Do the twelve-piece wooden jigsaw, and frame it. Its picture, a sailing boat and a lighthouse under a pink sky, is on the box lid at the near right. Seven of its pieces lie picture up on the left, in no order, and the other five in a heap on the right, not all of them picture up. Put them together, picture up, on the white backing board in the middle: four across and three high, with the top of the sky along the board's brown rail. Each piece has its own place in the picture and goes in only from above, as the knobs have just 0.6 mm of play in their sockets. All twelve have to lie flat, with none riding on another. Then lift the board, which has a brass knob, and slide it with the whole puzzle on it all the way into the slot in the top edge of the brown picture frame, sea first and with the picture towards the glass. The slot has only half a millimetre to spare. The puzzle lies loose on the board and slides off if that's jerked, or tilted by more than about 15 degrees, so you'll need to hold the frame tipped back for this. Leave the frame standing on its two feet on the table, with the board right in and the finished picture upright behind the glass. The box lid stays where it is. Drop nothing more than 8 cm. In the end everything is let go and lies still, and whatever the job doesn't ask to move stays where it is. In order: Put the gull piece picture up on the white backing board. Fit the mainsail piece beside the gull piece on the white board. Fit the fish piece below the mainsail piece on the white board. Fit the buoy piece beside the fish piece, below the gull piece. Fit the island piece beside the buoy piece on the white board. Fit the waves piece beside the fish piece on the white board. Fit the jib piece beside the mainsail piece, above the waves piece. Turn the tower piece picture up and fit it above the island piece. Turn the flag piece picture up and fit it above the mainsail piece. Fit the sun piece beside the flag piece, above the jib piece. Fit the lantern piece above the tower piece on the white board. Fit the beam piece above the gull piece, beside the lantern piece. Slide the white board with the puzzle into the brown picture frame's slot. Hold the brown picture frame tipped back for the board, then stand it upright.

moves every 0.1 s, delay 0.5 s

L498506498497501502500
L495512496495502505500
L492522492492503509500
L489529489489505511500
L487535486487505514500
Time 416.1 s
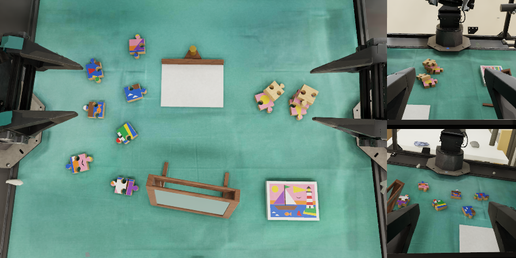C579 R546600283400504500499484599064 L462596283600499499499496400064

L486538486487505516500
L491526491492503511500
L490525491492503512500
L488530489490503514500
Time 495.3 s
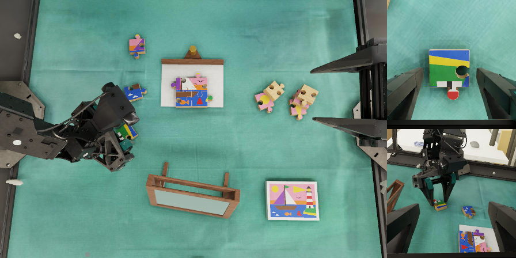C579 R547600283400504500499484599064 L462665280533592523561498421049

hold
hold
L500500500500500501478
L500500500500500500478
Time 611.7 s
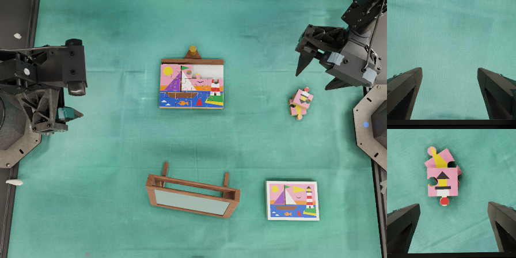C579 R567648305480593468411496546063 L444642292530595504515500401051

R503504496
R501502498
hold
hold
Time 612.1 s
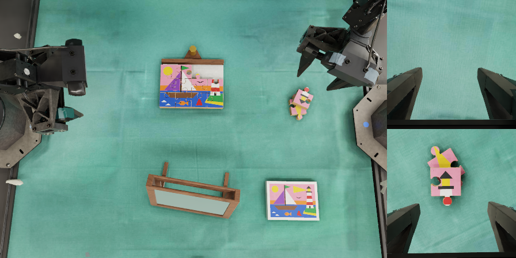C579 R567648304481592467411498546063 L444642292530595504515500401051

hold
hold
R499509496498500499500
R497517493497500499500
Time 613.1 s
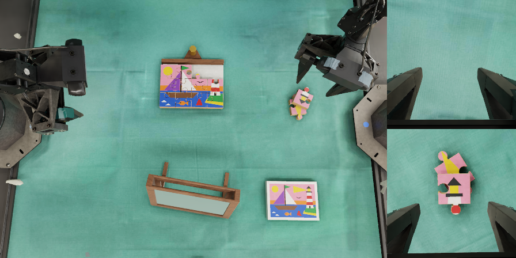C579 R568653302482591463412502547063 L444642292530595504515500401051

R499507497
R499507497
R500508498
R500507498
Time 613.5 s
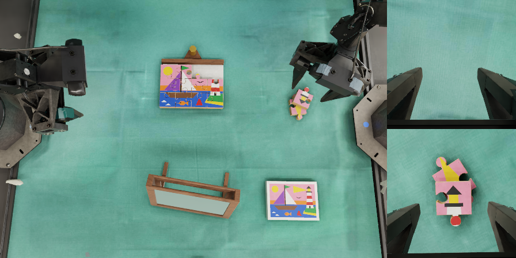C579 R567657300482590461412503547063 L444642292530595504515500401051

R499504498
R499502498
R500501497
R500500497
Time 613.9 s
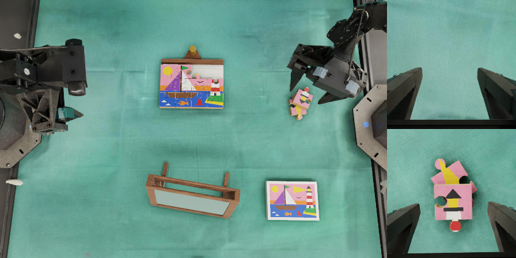C579 R567660300482590461412503547063 L444642292530595504515500401051

R500500498
R499500498
R500500498
hold
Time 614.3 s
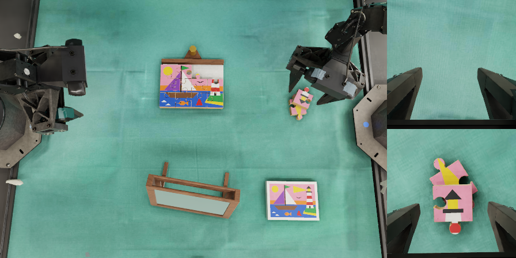C579 R567661300482590461412503547063 L444642292530595504515500401051

hold
hold
hold
R500501500
R500501500501500500500
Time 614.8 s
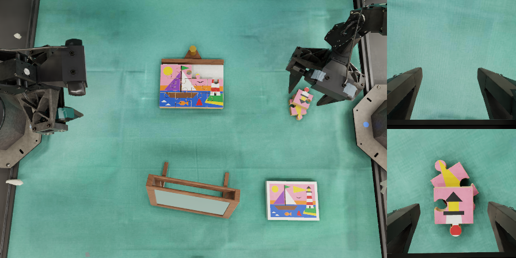C579 R567661299483590461411503546063 L444642292530595504515500401051

R500502500502500500500
R500502500503500500500
hold
hold
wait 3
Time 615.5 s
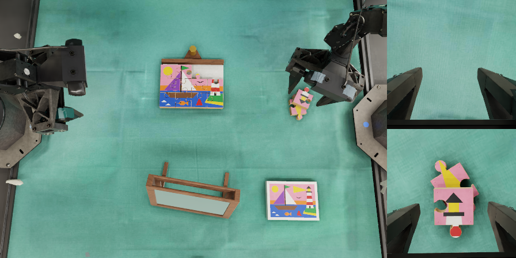C579 R567662299483591462411502546063 L444642292530595504515500401051

hold
hold
hold
hold
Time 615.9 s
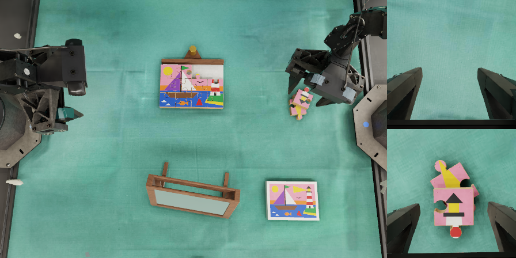C579 R566662299483591463411502546063 L444642292530595504515500401051

R500500500500500500463
R501500499499500500463
R500500500500500500476
R500500500500500500491
R500500500500500500491
R500500500500500500491
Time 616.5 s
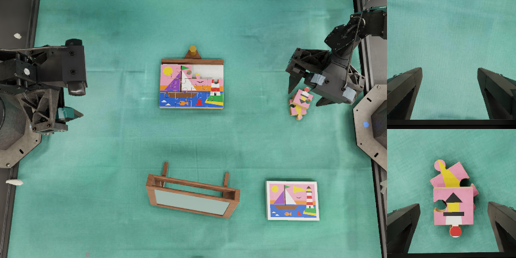C579 R566662299483591463411502546051 L444642292530595504515500401051

R499498501
R498496502501500501490
R499490501
R498484502
R494481503501504499490
R489480505502507498490
R485485506503512496490
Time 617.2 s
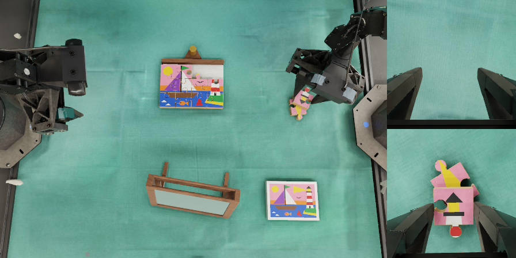C579 R567661299483591463411502546036 L444642292530595504515500401051

R484490506503516494490
R482493507503518494490
R480495508504519494490
R479497508504519494490
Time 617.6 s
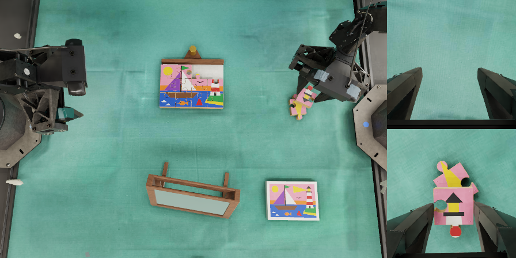C579 R566656299483592464414504551036 L444642292530595504515500401051

R479498507504519494490
R479498508504519495490
R479498508504519495490
R478497508505520496490
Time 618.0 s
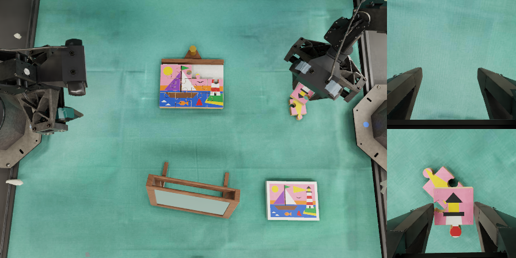C579 R562654301484594471429510570036 L444642292530595504515500401051

R478497507505520496490
R478497508505520497490
R478497508505520497490
R477497509505520498490
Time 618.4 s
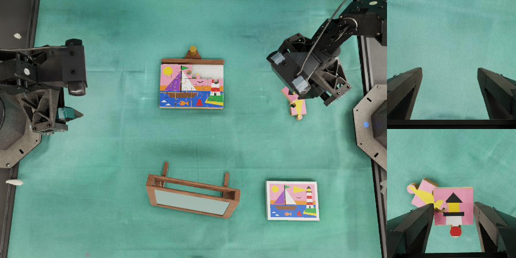C579 R557654302486597478451513586036 L444642292530595504515500401051

R477496508505520498490
R477496508505520499490
R477496508505519499490
R477496507506519500490
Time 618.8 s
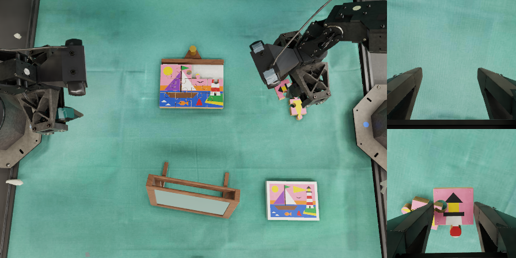C579 R552654304488598487478511597036 L444642292530595504515500401051

R476496508506520500490
R476496507506520501490
R477495508506520501490
R477495507506520501490
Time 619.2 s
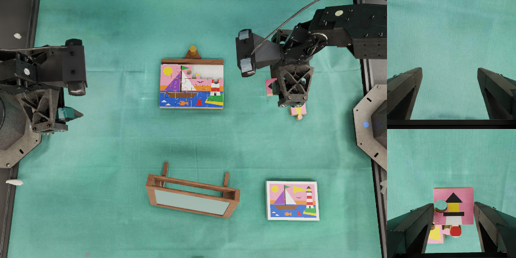C579 R546654306491599494506506600036 L444642292530595504515500401051

R476495508506520501490
R476495508506520502490
R477495508506520503490
R477494508507519503490
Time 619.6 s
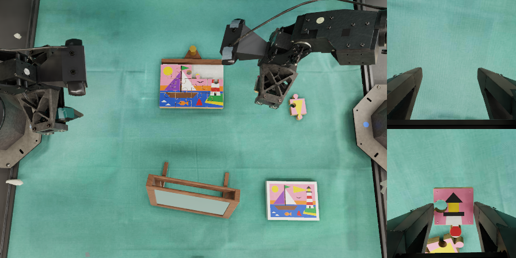C579 R541654307493600502533500594036 L444642292530595504515500401051

R476494508507519503490
R476494507507519504490
R477494507507520504490
R477494507507520505490
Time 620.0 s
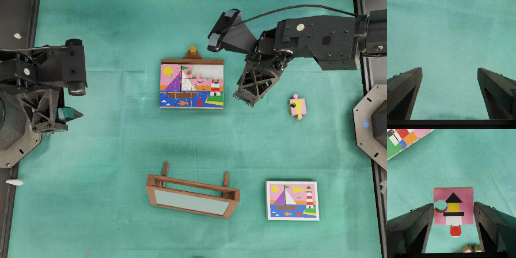C579 R535654309495599510558495581036 L444642292530595504515500401051

R476493507507519505490
R476493507508519506490
R476493508508519506490
R476492508508519507490
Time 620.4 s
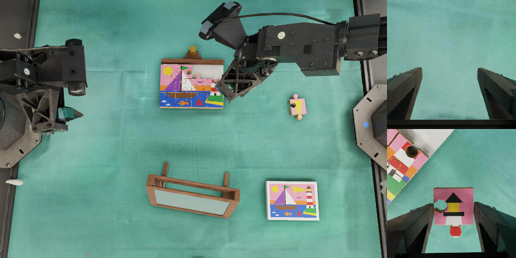C579 R530654310498598518578491562036 L444642292530595504515500401051

R477493508508519507490
R477493507508519507490
R477493507508519507490
R480494508508517507490
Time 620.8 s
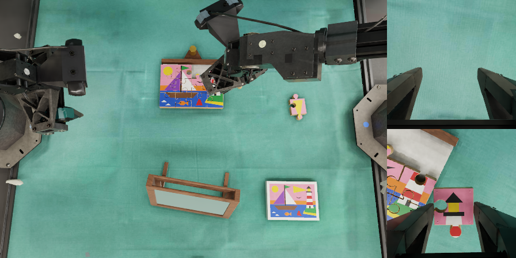C579 R524654312500597525592490537036 L444642292530595504515500401051

R483496509508515507490
R487496507506509506490
R491496506504503504490
R493497506502499503490
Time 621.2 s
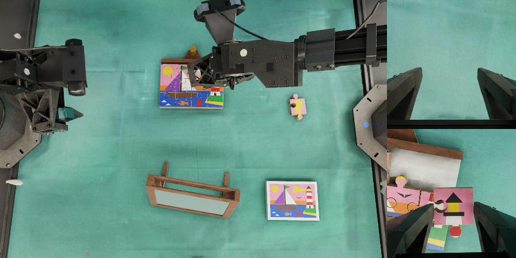C579 R519655313502594533599494510036 L444642292530595504515500401051

R494499507502499503490
R496500508502499503490
R499501508
R500501508
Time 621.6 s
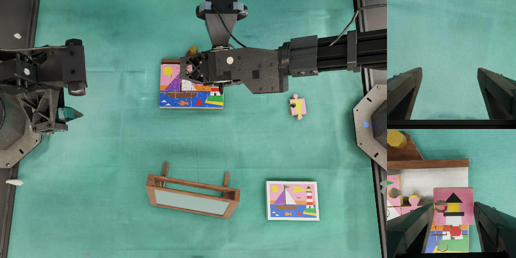C579 R516656315504593537600498496036 L444642292530595504515500401051

R499499508
R498497507
R498497506
R498496506
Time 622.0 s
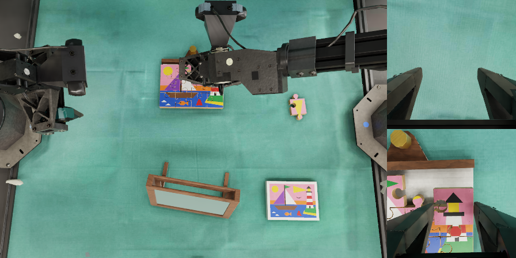C579 R516657315502593538600499497036 L444642292530595504515500401051

R498496506
R498496505
R498496503
R498497502
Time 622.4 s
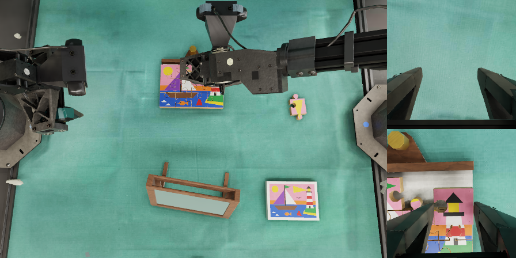C579 R516658315502593538600499497036 L444642292530595504515500401051

R498497501
R499497501
R498497500
R499498500
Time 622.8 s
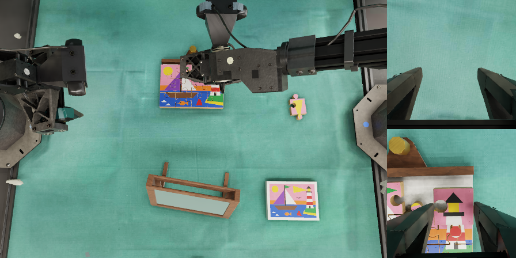C579 R516658317502592539600500497036 L444642292530595504515500401051

R498497500
R499498500
R498497499
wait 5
R500502500
R501505501
R501507501500501500490
R503508501
R504508501
R505509501
R506510501
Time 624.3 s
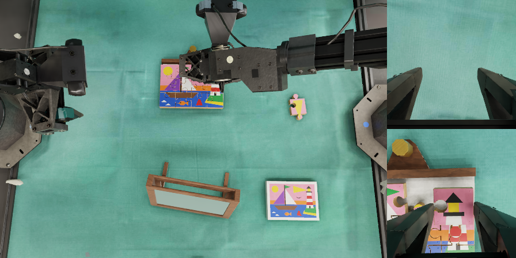C579 R515657317500592539600501497036 L444642292530595504515500401051

R507511502
R508511503500500497490
R508511503500501497490
R507510501
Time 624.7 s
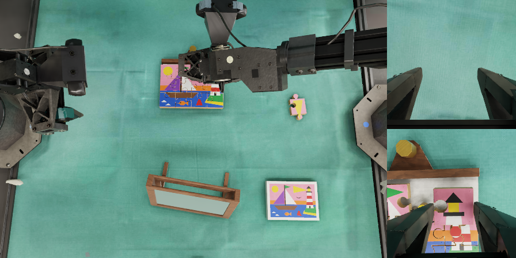C579 R514657317499592539600502496036 L444642292530595504515500401051

R506510500
R507510500499500497490
R507510500499500497490
R505508500
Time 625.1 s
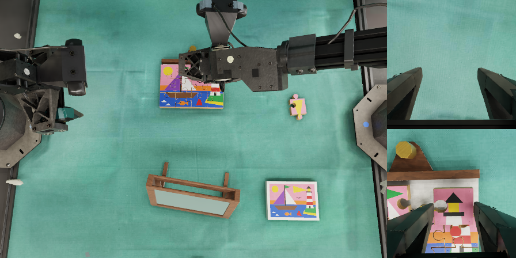C579 R515658318499592539600503496036 L444642292530595504515500401051

R503507500
R502504500
R502503500
hold
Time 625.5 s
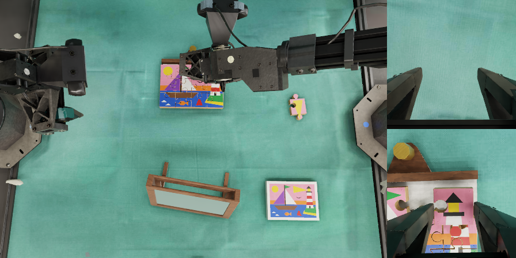C579 R515658318500592539600502496036 L444642292530595504515500401051

hold
hold
hold
hold
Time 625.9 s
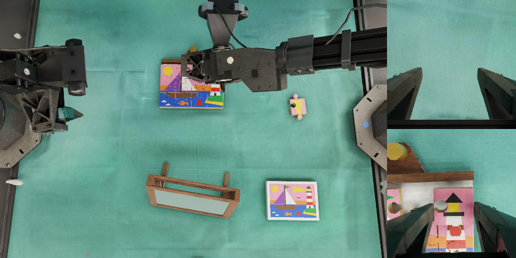C579 R516660318501592539600501495036 L444642292530595504515500401051

R497496498
R495493496500499500490
R495493496
R494493497
R494494498
R493494498
R494496498
R496497499
R497499500
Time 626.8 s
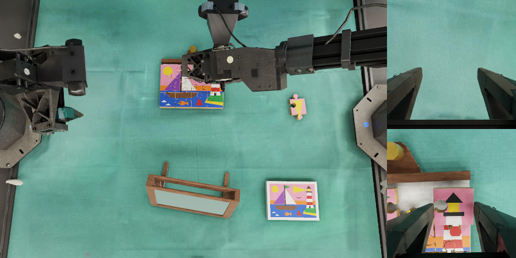C579 R517660318503592539600499495036 L444642292530595504515500401051

R498499501
R499500500
R500501501
hold
R502501502
R502502501
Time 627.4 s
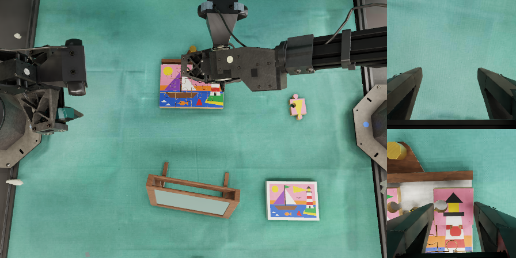C579 R516660318502592538600500496036 L444642292530595504515500401051

R502502501
hold
R501501501
R502501501
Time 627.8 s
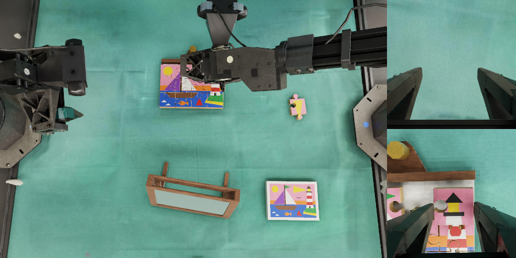C579 R516660318501592538600501496036 L444642292530595504515500401051

R502501500
hold
hold
hold
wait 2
